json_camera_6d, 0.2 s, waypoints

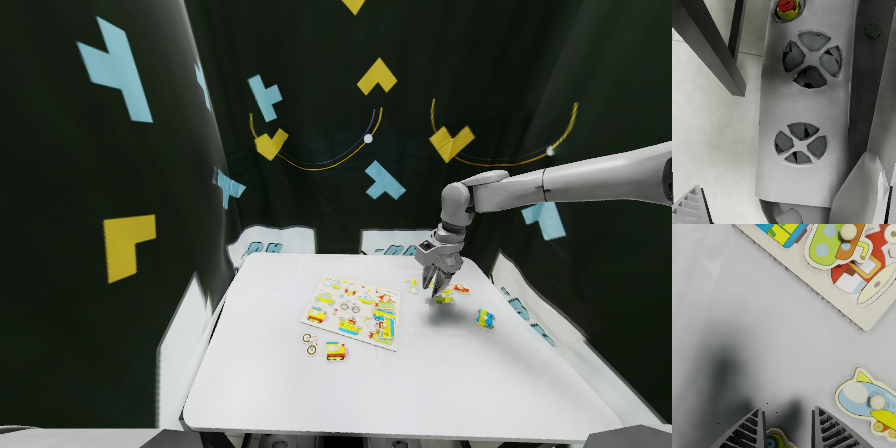R 313 217 683, -1 86 51, -38 -47 80, 30. L -199 645 378, 0 72 70, 99 -9 9, 119. Base. Camera 598, 1 -86 -51
{"right": {"position": [0.313, 0.217, 0.683], "rotation": [-0.925, 0.186, -0.331, -0.379, -0.473, 0.795], "gripper": 0.030}, "left": {"position": [-0.199, 0.645, 0.378], "rotation": [-0.129, -0.693, 0.709, 0.992, -0.092, 0.091], "gripper": 0.119}, "base": [0.000, 0.000, 0.000]}

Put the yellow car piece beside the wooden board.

{"right": {"position": [0.342, 0.218, 0.689], "rotation": [-0.929, 0.186, -0.320, -0.370, -0.466, 0.804], "gripper": 0.030}, "left": {"position": [-0.199, 0.645, 0.378], "rotation": [-0.129, -0.693, 0.710, 0.992, -0.092, 0.090], "gripper": 0.119}, "base": [0.000, 0.000, 0.000]}
